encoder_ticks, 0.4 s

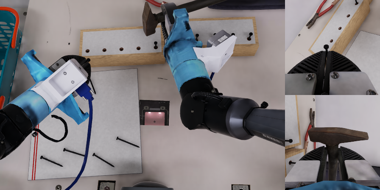R joints 52 105 -49 52 -48 63, 400 7 147, 94 26 -22, 23 -1 97, 20. L joints -11 67 -19 49 -15 -4, 308 185 101, 77 -34 -54, -62 -59 -51, 2. Camera 1 -1 708, 37 8 -93, 4 -100 -7
2635,3239,1487,2636,1498,2768,20,1919,2815,1837,2611,1877,2005,2

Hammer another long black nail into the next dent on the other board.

2635,3239,1487,2636,1498,2768,0,2048,3005,1790,2762,1527,1715,0
